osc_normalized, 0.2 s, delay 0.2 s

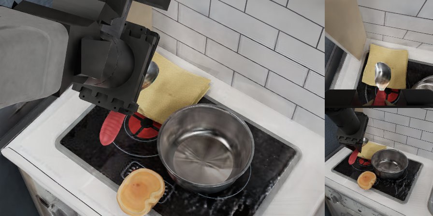R 383 102 59, 58 13 -80, 22 -98 0, 17. Camera 102 -170 596, 46 34 -82, 60 -80 0

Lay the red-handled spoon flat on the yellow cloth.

[0.125, 0.014, -0.022, 0.003, -0.004, -0.055, 0.92]
